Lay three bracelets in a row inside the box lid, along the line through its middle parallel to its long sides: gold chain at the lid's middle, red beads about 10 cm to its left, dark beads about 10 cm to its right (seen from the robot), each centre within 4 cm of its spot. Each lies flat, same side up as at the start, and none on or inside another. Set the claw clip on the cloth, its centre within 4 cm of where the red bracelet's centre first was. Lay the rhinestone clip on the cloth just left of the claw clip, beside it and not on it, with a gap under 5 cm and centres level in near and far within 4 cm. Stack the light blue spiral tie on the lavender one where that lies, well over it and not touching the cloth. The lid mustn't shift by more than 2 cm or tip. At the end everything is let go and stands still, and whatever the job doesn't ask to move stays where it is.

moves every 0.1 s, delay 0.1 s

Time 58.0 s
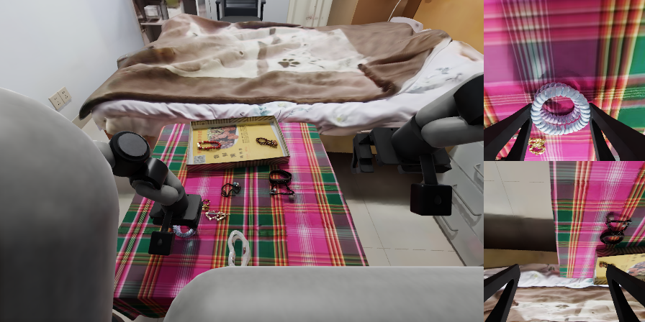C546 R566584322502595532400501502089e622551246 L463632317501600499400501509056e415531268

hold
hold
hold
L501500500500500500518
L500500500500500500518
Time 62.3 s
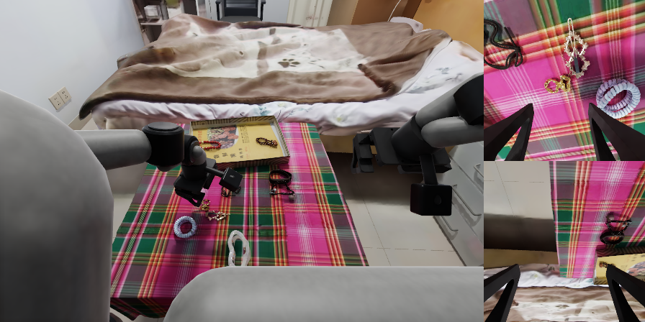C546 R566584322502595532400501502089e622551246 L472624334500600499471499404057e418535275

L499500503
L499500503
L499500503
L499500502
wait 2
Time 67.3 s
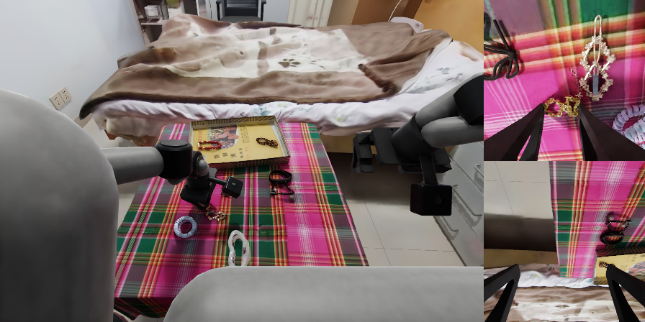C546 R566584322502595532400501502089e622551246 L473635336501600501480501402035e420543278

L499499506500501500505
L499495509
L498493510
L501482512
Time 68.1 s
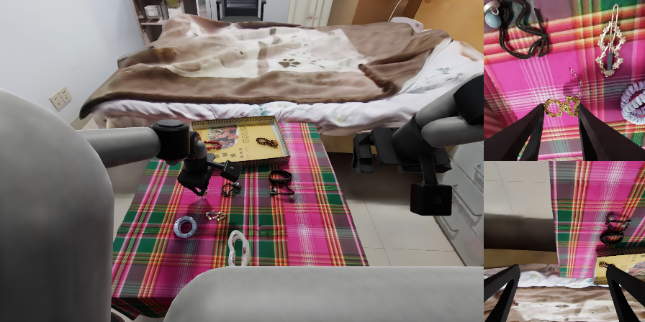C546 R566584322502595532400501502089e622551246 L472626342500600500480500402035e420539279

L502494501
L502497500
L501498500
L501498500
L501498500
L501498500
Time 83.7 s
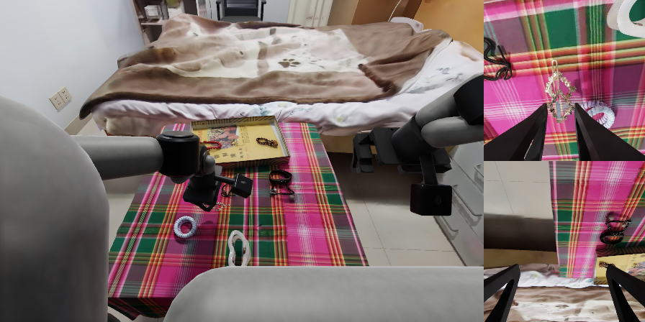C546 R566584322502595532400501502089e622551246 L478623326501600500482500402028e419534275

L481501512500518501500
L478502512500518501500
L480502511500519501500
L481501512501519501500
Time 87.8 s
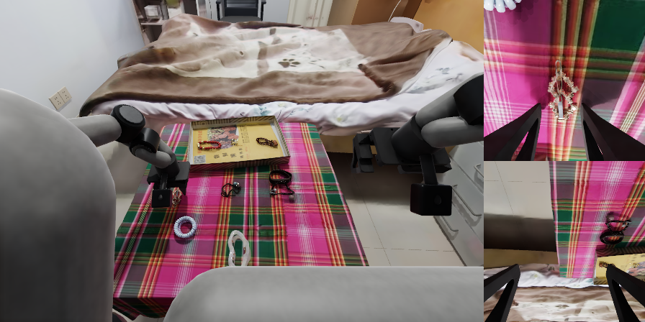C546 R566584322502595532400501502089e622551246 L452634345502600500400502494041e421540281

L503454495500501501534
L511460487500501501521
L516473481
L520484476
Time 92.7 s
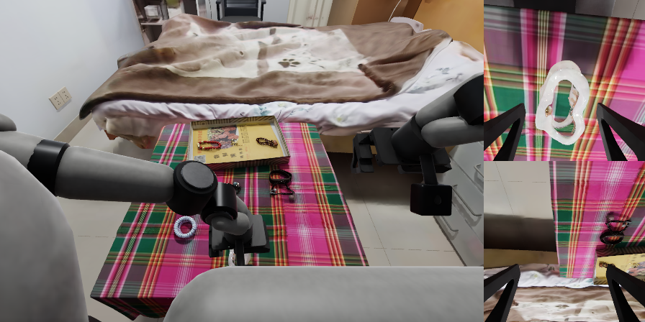C546 R566584322502595532400501502089e622551246 L498629299501600500400501491074e424529279

L498508501
L499507500
L500507501
L500507501e504500505
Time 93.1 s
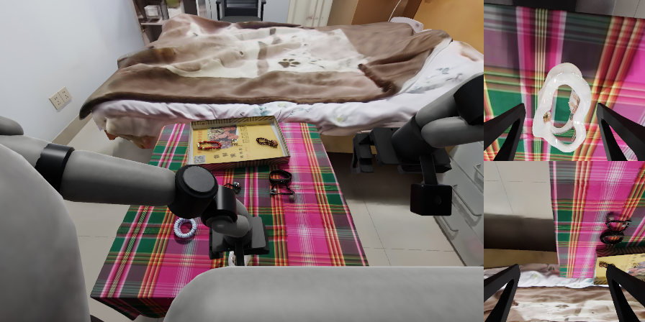C546 R566584322502595532400501502089e622551246 L498631299501600500400501491074e425530280

L499507501e504500505
L499504502
L500502503
L500501503
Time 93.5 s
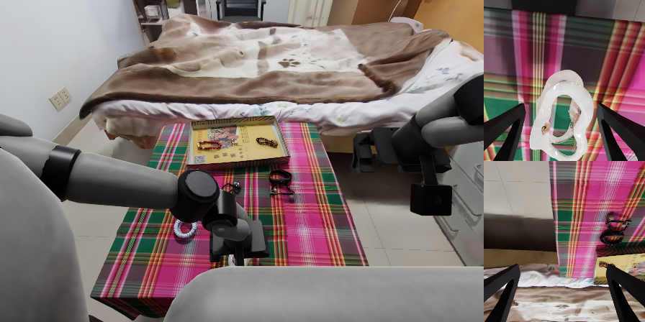C546 R566584322502595532400501502089e622551246 L498633299501600499400501491074e426530281

L499500503
L499500502
L499501502
L499501502
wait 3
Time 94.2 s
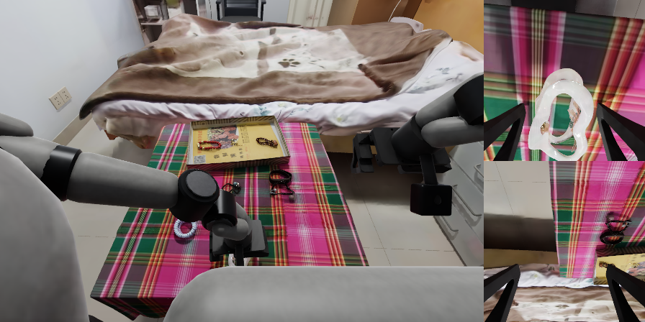C546 R566584322502595532400501502089e622551246 L498633299501600499400501491074e426530281

L500500500500500500495
L500500500500500500495
L500500500500500500490
L500500500500500500490
L500500500500500500490
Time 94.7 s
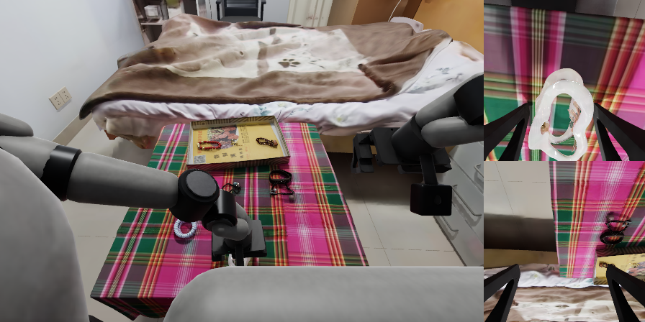C546 R566584322502595532400501502089e622551246 L498633299501600499400501491063e426530281

L500500500500500500490
L500500499500500500490
L500500500500500500490
L500500500500500500490
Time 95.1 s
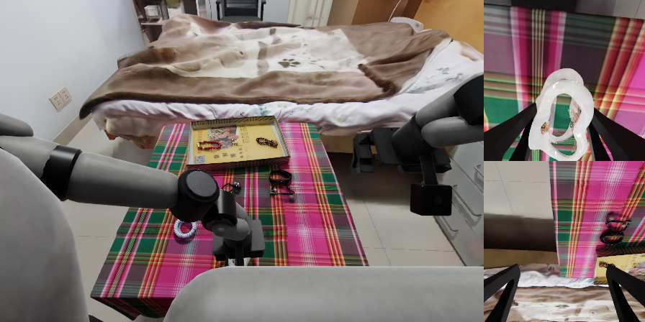C546 R566584322502595532400501502089e622551246 L498633299501600499400501491049e426530281

L500500500500500500495
L499501500500500500490
L499501500500500500495
L500501500500500500495
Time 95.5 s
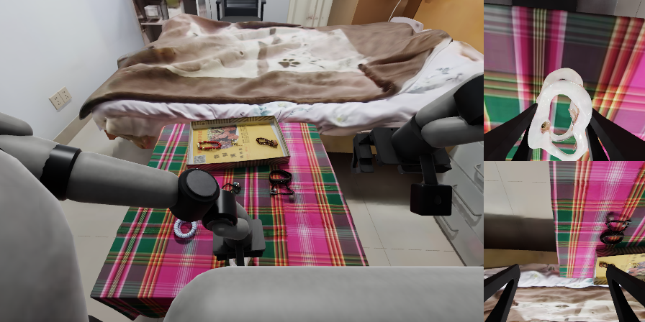C546 R566584322502595532400501502089e622551246 L498633299501600500400501491046e426530281

L500496500500500500495
L499491500500500500505
L499482500
L501473500
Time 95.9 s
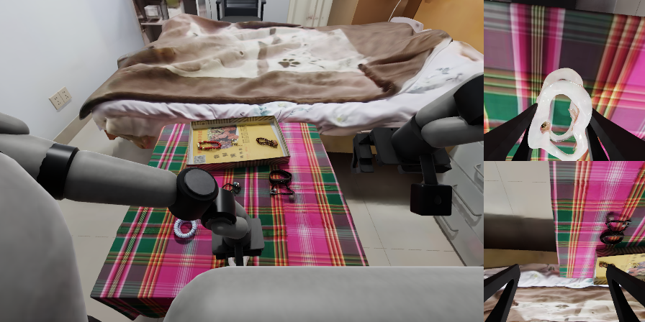C546 R566584322502595532400501502089e622551246 L497632300501600500400501490046e425529280

L501471499
L499474500
L499485499
L500494499e502493499
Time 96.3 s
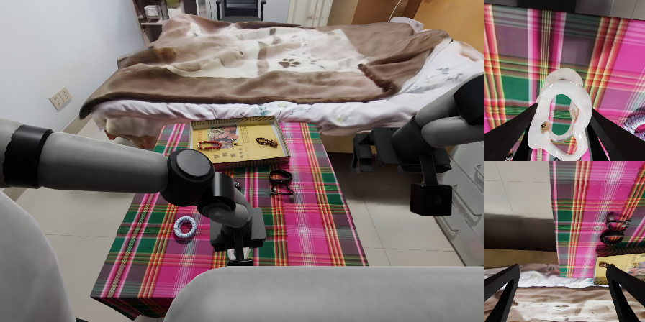C546 R566584322502595532400501502089e622551246 L497622300501600500400501490046e424523277

L500499498e503496501
L501499498
hold
L501500498
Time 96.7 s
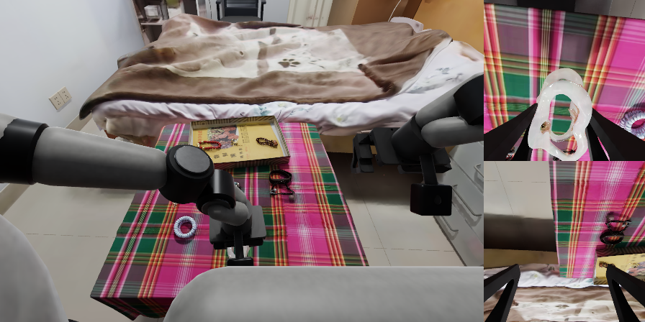C546 R566584322502595532400501502089e622551246 L497621300501600500400501491046e425521276

L501500498
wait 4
L494500509
L487500518
L479501530
L476500533500500501500
L477500529
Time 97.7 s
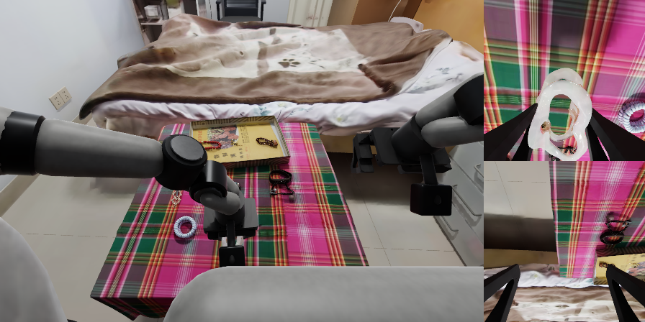C546 R566584322502595532400501502089e622551246 L493621306501600499400501493046e425521276

L479500528
L478500529
L478500530501500500500
L479501527
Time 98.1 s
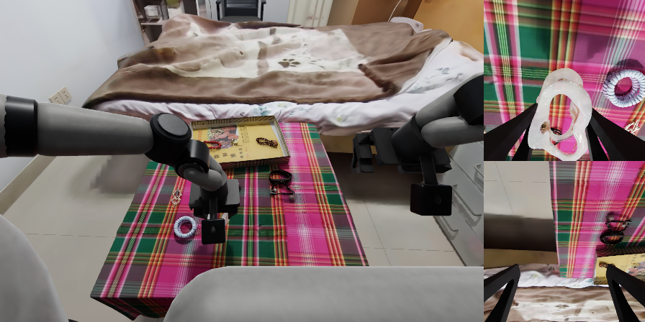C546 R566584322502595532400501502089e622551246 L484621319500600500400500492046e425521277

L480502527
L479501529500501500500
L480503528
L480506528
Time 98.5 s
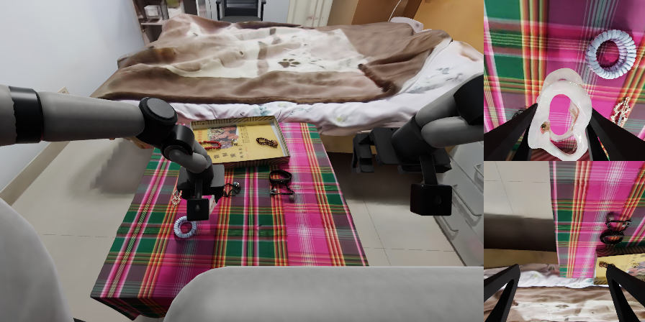C546 R566584322502595532400501502089e622551246 L476621330501600499400501493046e425522279

L481507527500501501500
L489504514
L496510507
L497516505
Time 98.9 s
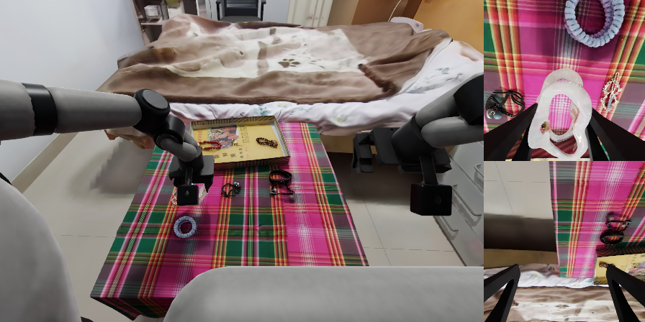C546 R566584322502595532400501502089e622551246 L470623338501600500400501494046e427526283

L496518506
L495514505
L497510505
L497507503
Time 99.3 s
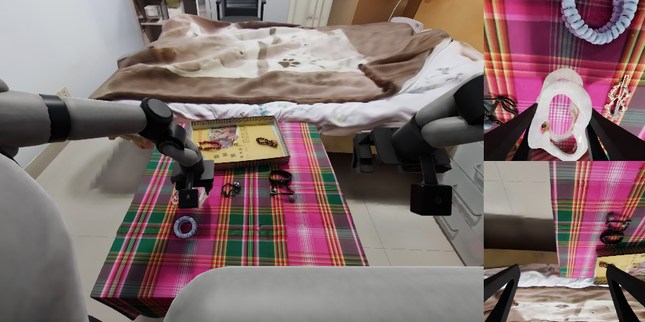C546 R566584322502595532400501502089e622551246 L469629340501600499400500494046e428529285

L498506502
L498505502
L498506502
L498506501
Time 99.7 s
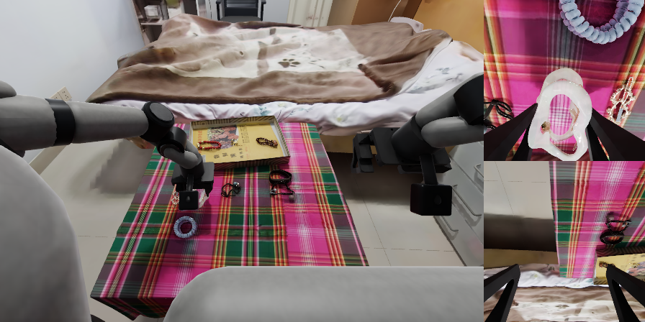C546 R566584322502595532400501502089e622551246 L469631340501600499400501495046e428530286

L499506502
L499506502
L498504502
L498502502
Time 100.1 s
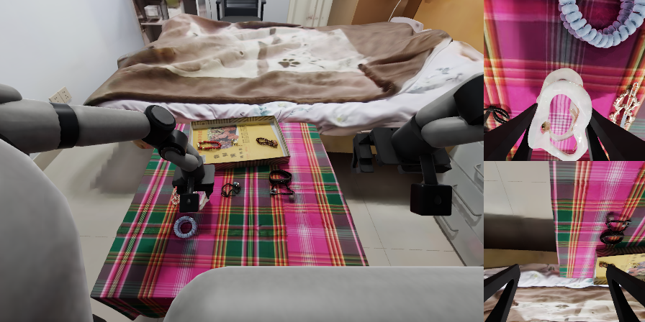C546 R566584322502595532400501502089e622551246 L469633340501600499400501495046e428531286

L498502502
L498502502
L498502502
L497502501
L497502501
L498502500
L498502500
L498501500
L498501501
L498501501
L498501500
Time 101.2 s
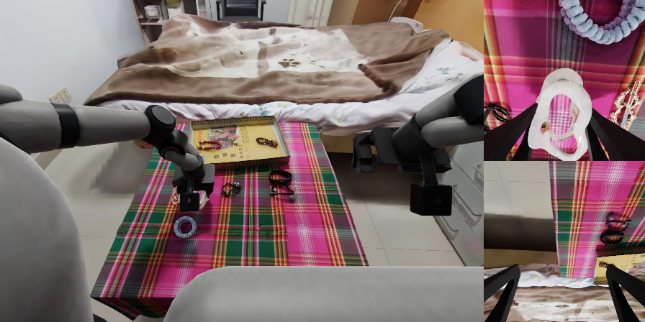C546 R566584322502595532400501502089e622551246 L469633340501600499400501495046e428532286

hold
hold
L499501500500501500518
L499501500500501500518
L500500499500500500513
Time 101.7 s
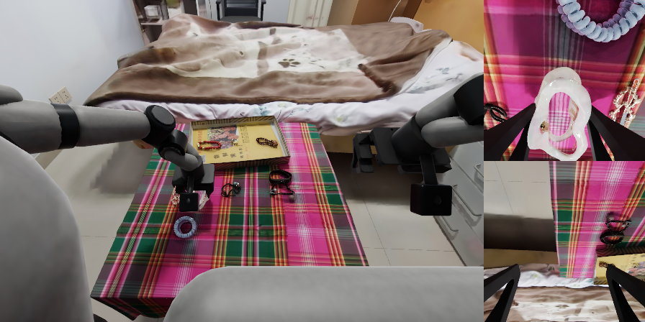C546 R566584322502595532400501502089e622551246 L468634341500600500400500495056e428532286

L503497500
L502498500
L502499499
hold
L502494499
L502489500
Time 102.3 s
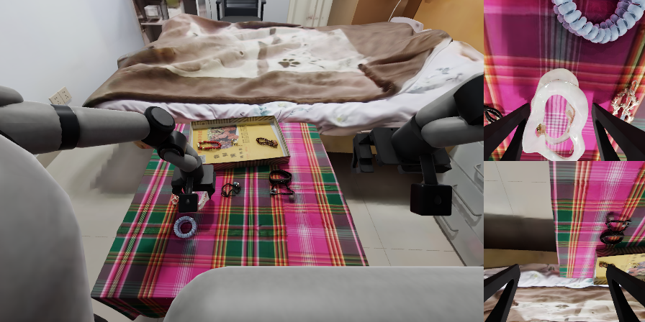C546 R566584322502595532400501502089e622551246 L468634340500600499400500495063e428532286

L500479501
L497473500
L497462500
L497456501
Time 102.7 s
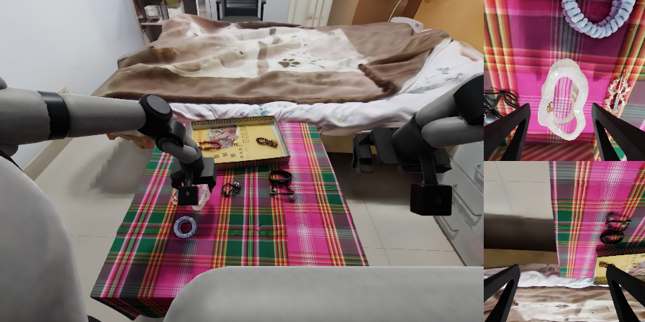C546 R566584322502595532400501502089e622551246 L469625341501600499400501495063e428527285

L497461502
L497471501
L499484500
L499494500
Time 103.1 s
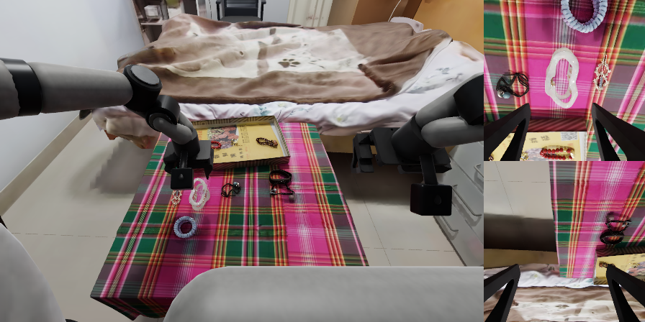C546 R566584322502595532400501502089e622551246 L469612341501600500400501495063e427520281

hold
hold
hold
hold
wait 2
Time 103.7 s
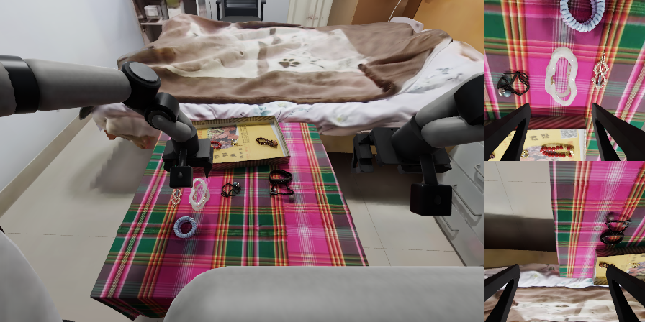C546 R566584322502595532400501502089e622551246 L468611341500600500400500495063e427519281

hold
hold
hold
hold
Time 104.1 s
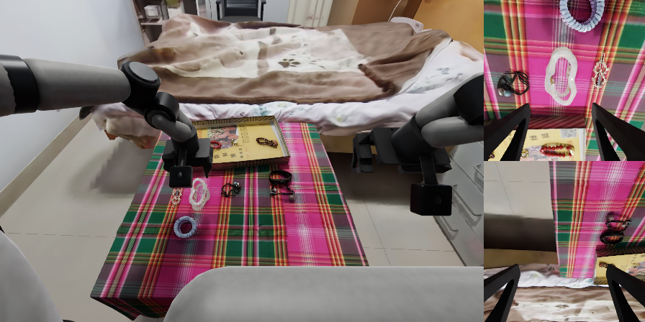C546 R566584322502595532400501502089e622551246 L468611341500600500400500495063e427519281

hold
hold
hold
hold
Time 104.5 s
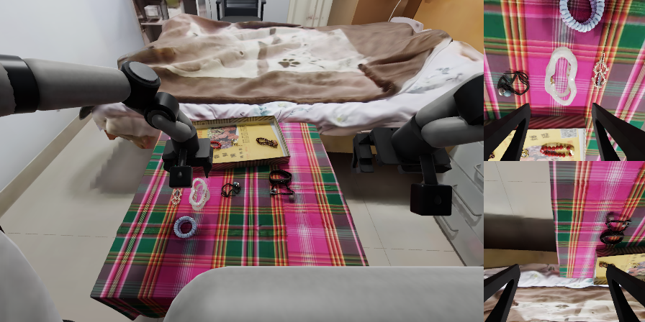C546 R566584322502595532400501502089e622551246 L468611341500600500400500495063e427519281

done
